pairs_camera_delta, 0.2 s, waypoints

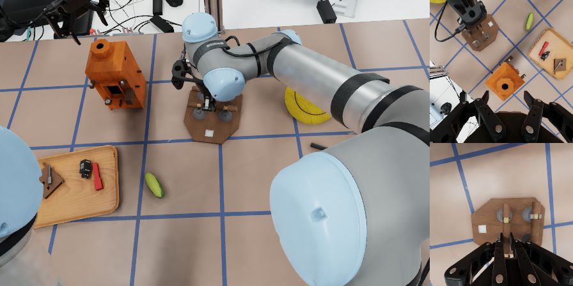R -8 -116 872, 8 43 90, 15 -90 41, 18. L -320 -286 719, 6 42 90, -69 67 -27, 84. Camera 798, -5 -42 -91

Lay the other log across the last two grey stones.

R: position x=-3 y=+2 z=+3 rotation rx=-0.3 ry=-0.8 rz=-0.2 grip=-17 | L: position x=+0 y=+0 z=+0 rotation rx=+0.0 ry=+0.0 rz=+0.0 grip=-1
